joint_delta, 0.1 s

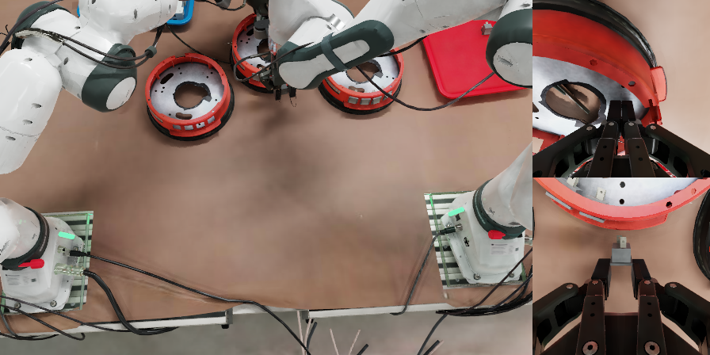R joints 50 20 1 -122 1 142 41, 348 -75 71, -3 1 -100, 16 -99 -2, 24. L joints -46 61 9 -59 -38 126 -92, 568 -73 48, -11 -39 -92, 94 -33 3, 0. Camera -249 8 1085, 34 -2 -94, -7 -100 0

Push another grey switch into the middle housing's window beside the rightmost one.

R504516493512477509500476 L502512495486496510515499
